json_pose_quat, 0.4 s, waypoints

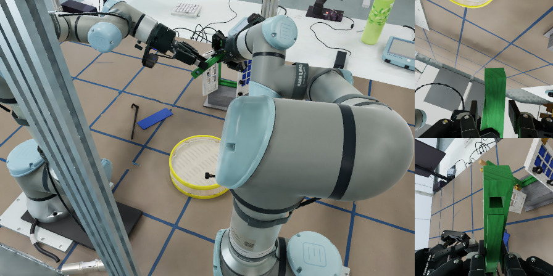R 463 21 340, 45 62 -64, -5 -70 -71, 20. L 448 60 315, 11 -89 -45, 89 28 -35, 43. Camera -367 -279 928, 63 26 -73, 37 -93 0
{"right": {"position": [0.463, 0.021, 0.340], "rotation": [0.369, -0.900, 0.110, -0.205], "gripper": 0.020}, "left": {"position": [0.448, 0.060, 0.315], "rotation": [0.314, 0.427, 0.737, -0.419], "gripper": 0.043}}

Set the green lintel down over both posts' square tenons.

{"right": {"position": [0.480, 0.020, 0.341], "rotation": [0.363, -0.902, 0.152, -0.176], "gripper": 0.000}, "left": {"position": [0.455, 0.117, 0.338], "rotation": [0.392, 0.559, 0.650, -0.333], "gripper": 0.042}}
